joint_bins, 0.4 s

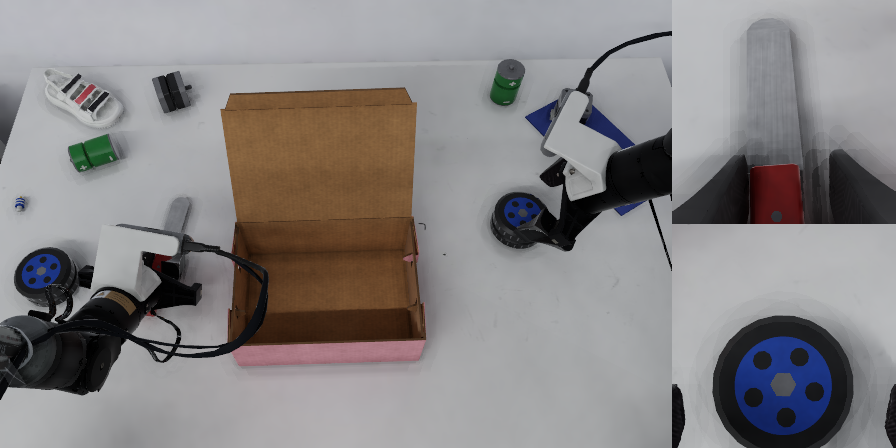R joints -6 108 -66 41 47 -94, 393 -235 65, 26 43 -86, 87 -50 1, 83. L joints -10 102 -20 2 -39 -5, 341 239 14, 77 -13 -62, -17 -99 0, 33. Camera 5 1 706, 49 2 -87, 1 -100 -2

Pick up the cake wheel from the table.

128 128 128 128 128 128 241 128 105 134 129 146 126 95
